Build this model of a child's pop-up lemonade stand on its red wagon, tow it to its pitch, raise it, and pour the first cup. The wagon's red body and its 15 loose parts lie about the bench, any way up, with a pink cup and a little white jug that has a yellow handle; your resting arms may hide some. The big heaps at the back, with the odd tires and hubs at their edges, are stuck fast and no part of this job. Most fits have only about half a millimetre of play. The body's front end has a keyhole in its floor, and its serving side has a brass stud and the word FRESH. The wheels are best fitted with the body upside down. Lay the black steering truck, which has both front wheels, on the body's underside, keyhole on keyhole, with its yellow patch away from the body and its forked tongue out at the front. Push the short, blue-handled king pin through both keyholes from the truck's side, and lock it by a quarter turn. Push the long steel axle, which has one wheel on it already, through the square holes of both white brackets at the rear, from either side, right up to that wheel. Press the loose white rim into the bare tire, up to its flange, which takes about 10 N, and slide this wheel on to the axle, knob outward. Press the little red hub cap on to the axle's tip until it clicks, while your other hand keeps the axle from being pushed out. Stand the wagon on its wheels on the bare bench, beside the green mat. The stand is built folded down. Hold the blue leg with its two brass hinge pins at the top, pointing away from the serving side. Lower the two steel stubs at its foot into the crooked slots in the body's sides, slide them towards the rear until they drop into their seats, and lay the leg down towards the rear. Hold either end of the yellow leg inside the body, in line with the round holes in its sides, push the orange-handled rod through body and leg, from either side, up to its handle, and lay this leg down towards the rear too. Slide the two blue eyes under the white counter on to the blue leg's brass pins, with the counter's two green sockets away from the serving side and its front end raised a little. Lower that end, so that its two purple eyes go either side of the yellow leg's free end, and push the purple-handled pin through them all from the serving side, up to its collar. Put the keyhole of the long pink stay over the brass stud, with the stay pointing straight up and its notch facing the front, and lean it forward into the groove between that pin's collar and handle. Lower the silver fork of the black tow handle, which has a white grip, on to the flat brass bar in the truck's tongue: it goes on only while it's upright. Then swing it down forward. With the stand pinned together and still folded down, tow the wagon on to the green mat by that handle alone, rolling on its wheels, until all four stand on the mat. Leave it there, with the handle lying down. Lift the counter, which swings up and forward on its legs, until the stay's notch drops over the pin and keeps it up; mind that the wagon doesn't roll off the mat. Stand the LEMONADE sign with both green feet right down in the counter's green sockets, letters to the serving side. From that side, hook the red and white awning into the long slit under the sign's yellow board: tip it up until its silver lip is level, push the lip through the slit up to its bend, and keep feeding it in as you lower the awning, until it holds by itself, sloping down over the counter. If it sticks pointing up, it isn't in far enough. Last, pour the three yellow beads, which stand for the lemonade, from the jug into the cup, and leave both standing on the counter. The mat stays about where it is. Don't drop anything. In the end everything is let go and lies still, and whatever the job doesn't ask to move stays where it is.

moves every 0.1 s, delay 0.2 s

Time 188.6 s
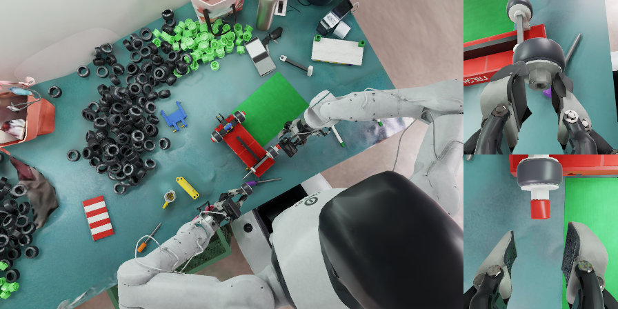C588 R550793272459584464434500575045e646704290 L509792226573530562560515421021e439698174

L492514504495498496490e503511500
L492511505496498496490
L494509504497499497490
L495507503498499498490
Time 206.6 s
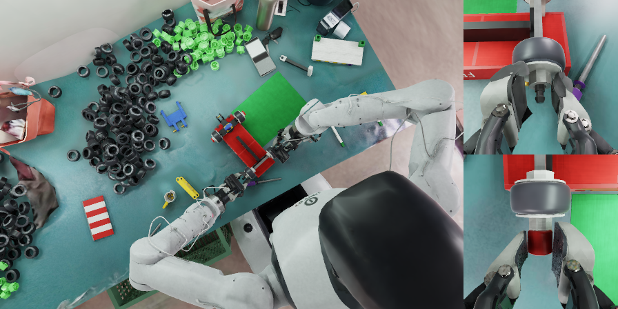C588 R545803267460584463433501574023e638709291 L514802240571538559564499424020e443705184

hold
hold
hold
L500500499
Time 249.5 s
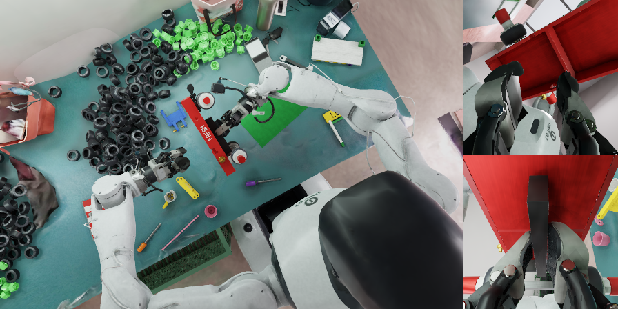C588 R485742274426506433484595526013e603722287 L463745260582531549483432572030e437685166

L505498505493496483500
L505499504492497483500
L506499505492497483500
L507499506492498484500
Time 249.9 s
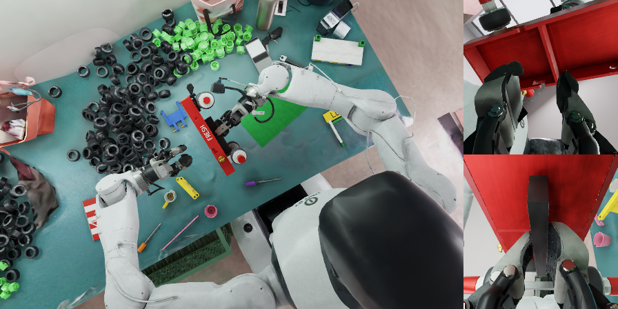C588 R485742275426505433484595525013e603722287 L465744262585516550464448577030e438689170

L505501503495499491500
L504500503497500495500
L503498503497500494500
L505498504497500494500
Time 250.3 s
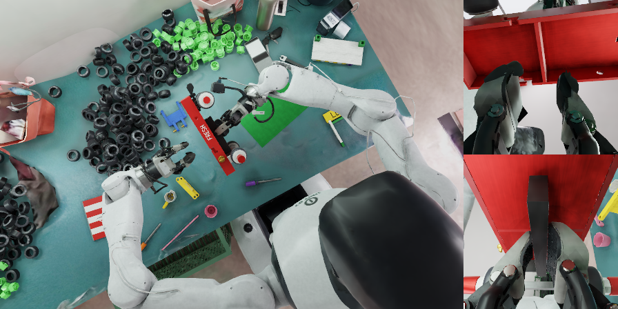C588 R485741275426505433484595525013e603722287 L467743264586507551455461580030e438692173

L504499504497500494500
L504499504497500494500e502510501
L504499503498499495500e502510499
L502499502500499497500
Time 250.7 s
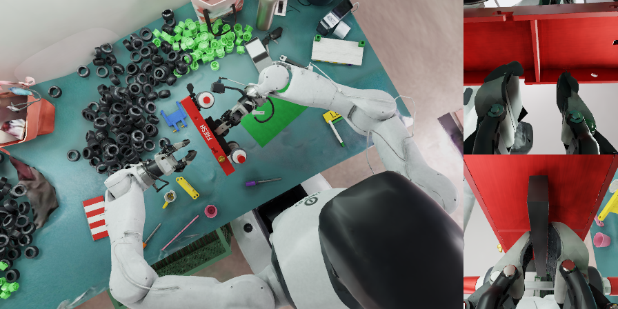C588 R485741275426505433484595525013e603722287 L469742266586501551452469582030e439694175

hold
hold
hold
hold
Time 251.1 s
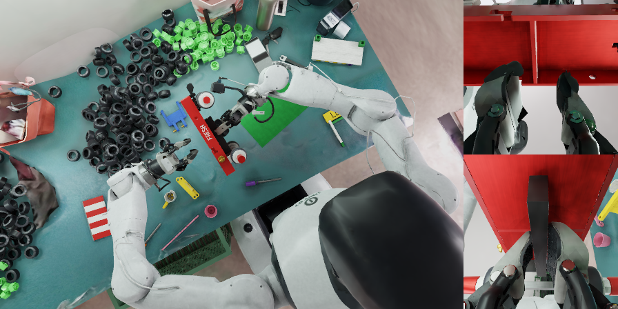C588 R485741275426505433484595525013e603722287 L470742266586499552451470582030e439696174

L511500503
L520500506
L523498505500501501500
L516498503
L512497504
L510499505
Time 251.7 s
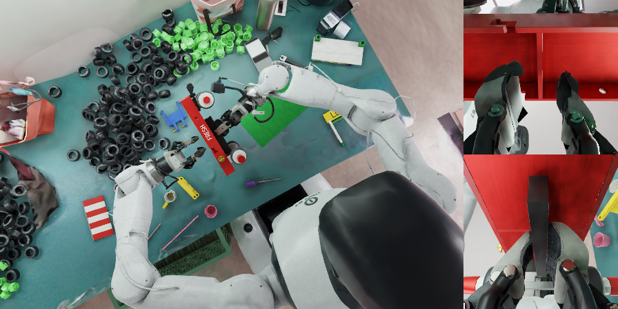C588 R485741275426505433484595525013e603722287 L477742268586501551451470582030e439695174

L509499505
L508499505e501506499
L508499504e501506499
L508499504
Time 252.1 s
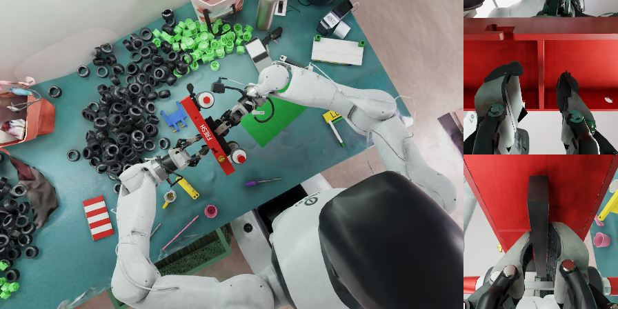C588 R485741275426505433484595525013e603722287 L480742270586501551451470582030e439696174

L508500503
L507499503
L504499502500500499470
L502499501501500500470
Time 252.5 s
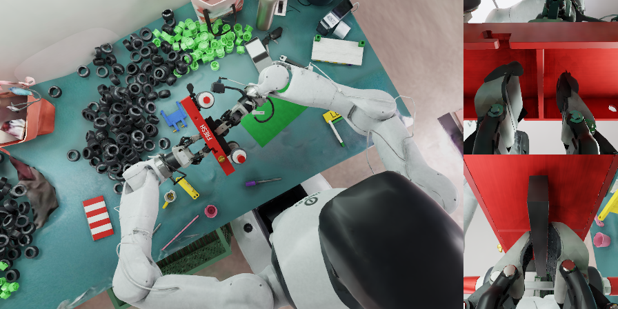C588 R485741275426505433484595525013e603722287 L483742272586501551451470582030e439697174

L501500500501500500483
hold
hold
hold
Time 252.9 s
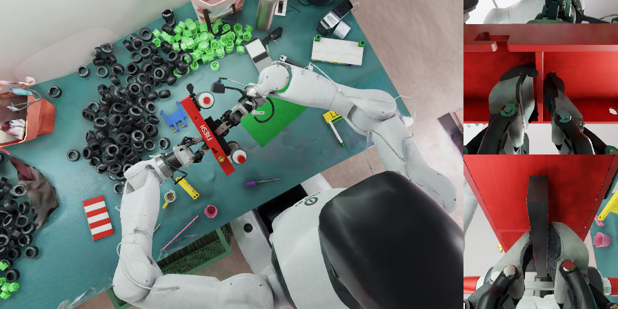C588 R485741275426505433484595526013e603721287 L483742272586500552451470582005e439697174

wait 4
R500501500500500500514
R500500500500500500512
R500501500500500500509
R501503499 L499498501
R501503499 L499498501
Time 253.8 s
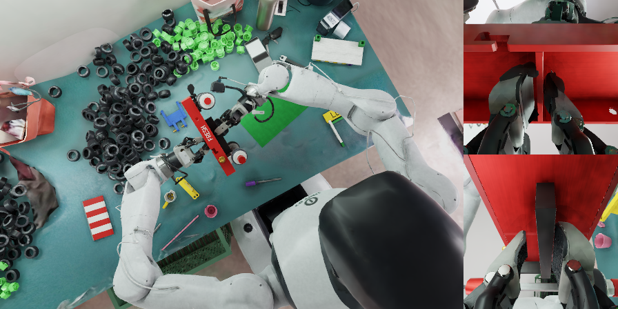C588 R485741275425505433483595525025e603721288 L484743272586501551451469582005e439697175

R501503499 L500498501
R509502506 L500498501
R515501512 L500498501
R513501512 L499498500
R511502510 L499498500
R511502509
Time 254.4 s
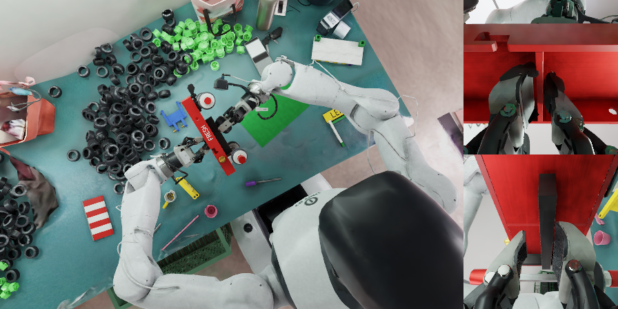C588 R488740278425504433483595525025e605721288 L484743272586501551451470582005e439698175

R510502510
R508502508
R507502507
R507502506
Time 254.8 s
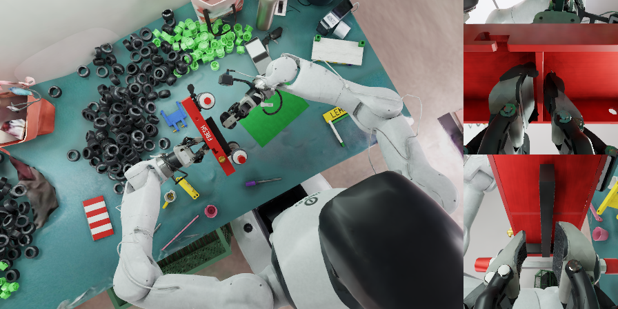C588 R492740281426504433483595525025e607721289 L484742272586501551451470582005e439697175

R507502506
R507502506
R506502505
R504502504
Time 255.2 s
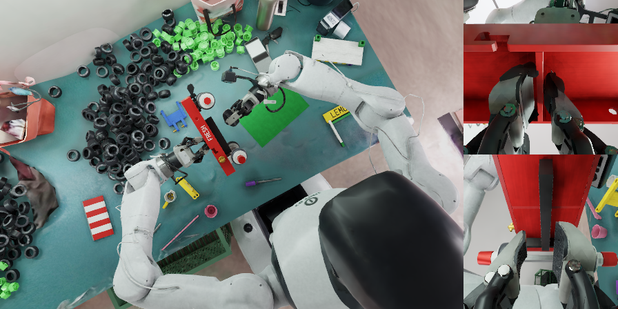C588 R494740283426504433483595525025e608720289 L483742272586500551451470582005e439697175

R502502502
R501502501
R501503501
R502503501
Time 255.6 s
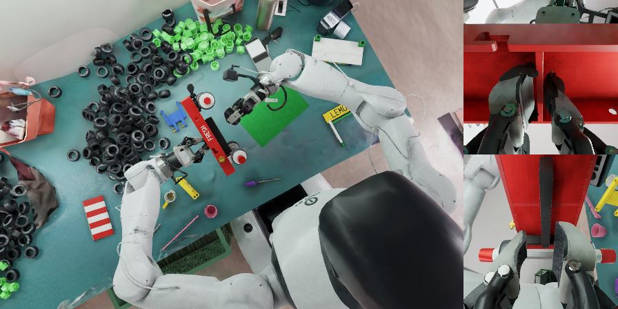C588 R495740284426505433483595525025e609720289 L483742272586500551451470582005e439697175

R501502500
hold
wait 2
R515504505505500497526 L500508499500500505495
R529506510509500495526 L500517498501500510495
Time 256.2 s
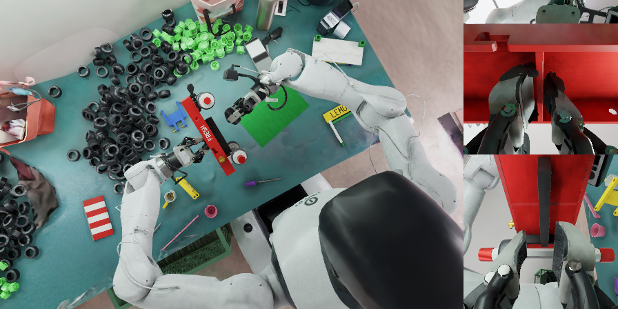C588 R495740284426505433483595525025e611719290 L483742272586500551451470582005e439697174

R534504515510500495516 L500521497501500513495
R533504513511499494500 L500519497501501513495
R533504512512499493500 L500515497502502514495
R527502510510500495500 L500511498502501512495
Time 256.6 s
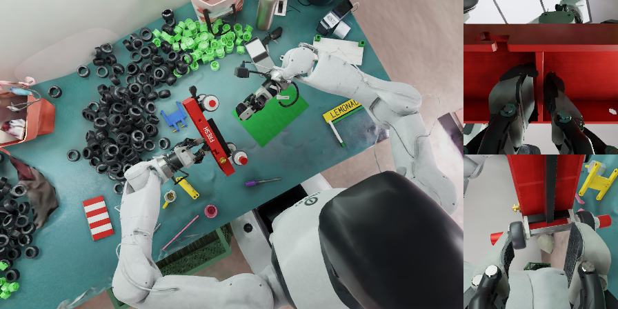C588 R508743288427520434491592538050e620716292 L483749271585513551457460581005e439696173

R527503510511499494500 L500510498502502513495
R531505511514498492500 L500513498502503516495
R521501509510499495500 L500508499501502510495
R521501509509499495500 L500508499501502510495
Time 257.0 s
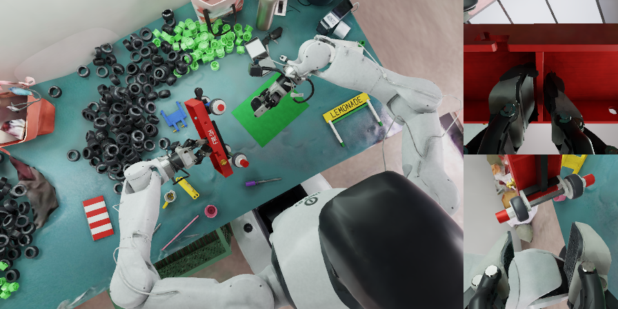C588 R520745293431539438499584554050e630710293 L483754270582529549469450581005e439694172

R529505510513497493500 L499513498501503515495
R521501509509498495500 L499509499501502511495
R520500508509499495500 L500507499502503510495
R529505510513497492500 L499512498502505515495
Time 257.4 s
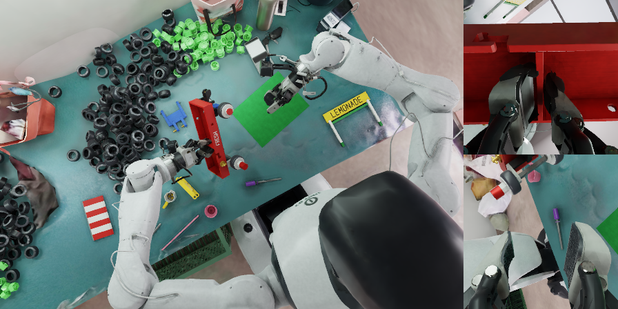C588 R529746296436552443504576565050e636705293 L483757270579541547480445581005e438692171

R521502509509498495500 L499509499501503511495
R520501508509498495500 L500508500501503510495e500501498
R529504511512497492500 L499513498501505515495e500501499
R521501509509498495500 L499508499501503510495
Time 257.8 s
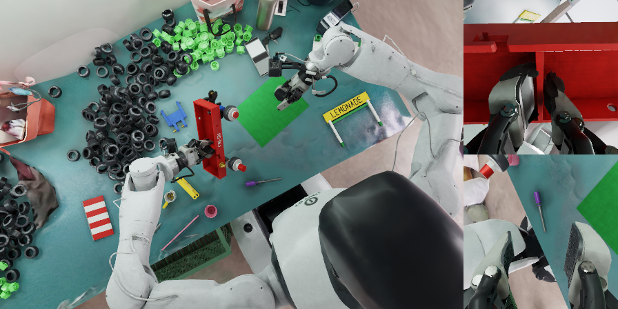C588 R539749299444566450508565576050e641702292 L483761269573553543495442581005e438690171

R520501508509498495500 L500507500500504510495
R529504510512496491500e513483497 L497511500501506515495
R521502509508498494500e509484499 L499508500501504510495
R521501509509497494500 L501508499500504509495
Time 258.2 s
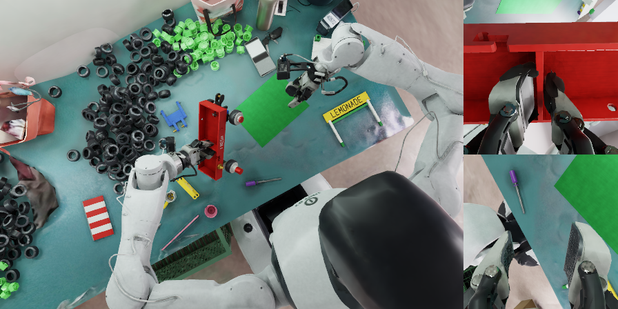C588 R550750304454579459511551585050e646698291 L482765268565566538512442580005e438690172

R529504511512496491500 L499513499500506514495
R520501508508497495500 L499509500500505510495
R520501508508497495500 L500508500500506510495
R530504511511496491500 L497512499500508514495
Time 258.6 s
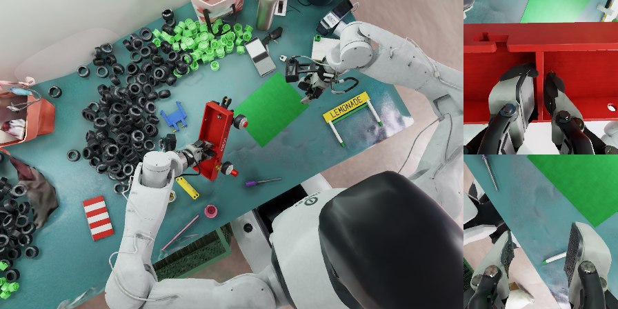C588 R558751307462586467512540591050e650693290 L482767268559573534524444579005e438689174

R521502507508497494500e508486497 L499509500500505510495
R520502507508497494500e507486497 L500508501499505510495
R529502512511495490500 L497512499499508514495
R521501508507497493500 L499509500500506510495
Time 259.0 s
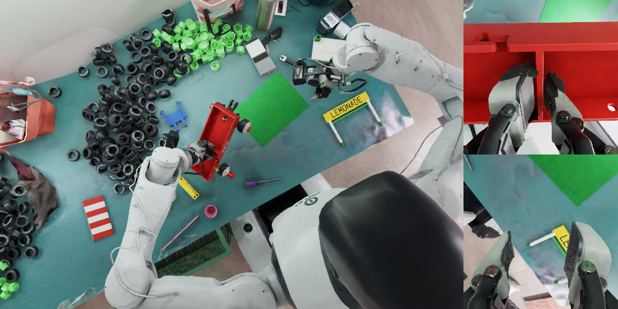C588 R569753311474594478510525596050e654690288 L481771267549583527540451577005e438688177

R520502507506497495500 L499508501499505509495
R529504511509496492500 L497511500499507511495
R527503510508497493500e510490494 L498509500499507510495
R526503509507497494500e510490493 L498509500499506509495
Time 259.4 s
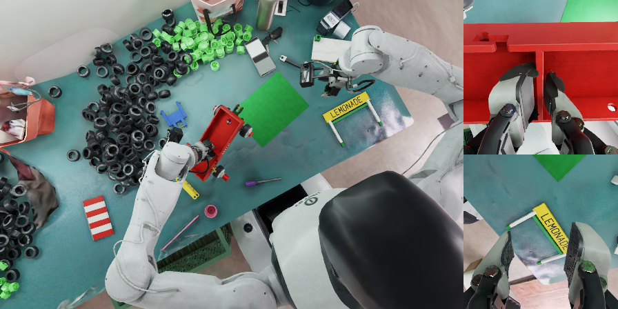C588 R580755315487598489507512599050e657688286 L481774266539590522555459573005e439687182

R532503513508497493500 L497510501499507510495
R534504512507497492500 L497510500498507511495
R519502506504498496500 L497511500497509513495
R504500501 L496513500497511514495
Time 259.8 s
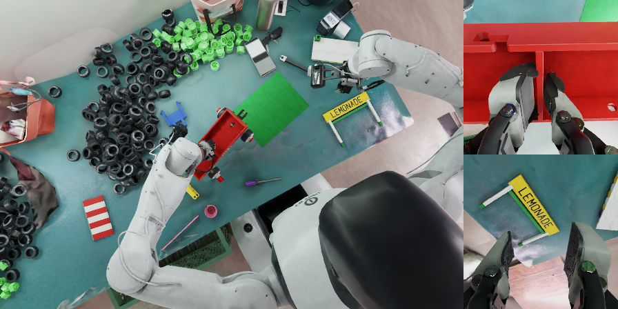C588 R593756320498600499503501600050e661686283 L481778266529595515566469568005e440686188

L497515499496512514495
Re499490501 L495517499495511515495
Re498488501 L495522500495510513495
R500498501 L495524500497508510495e513498526
